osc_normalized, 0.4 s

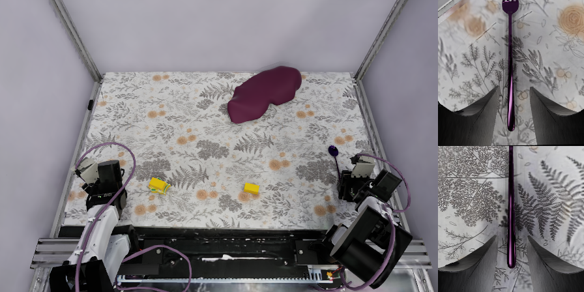R 219 -402 23, 74 2 -68, 1 -100 -1, 31. L 188 415 52, 45 62 -64, 80 -60 0, 34. Camera -175 25 969, 51 1 -86, 0 -100 -1

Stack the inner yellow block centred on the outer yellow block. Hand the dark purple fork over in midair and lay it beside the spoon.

[-0.031, 0.093, 0.285, -0.004, -0.001, 0.138, 0.27, -0.005, 0.028, -0.122, -0.009, 0.022, 0.017, 0.14]
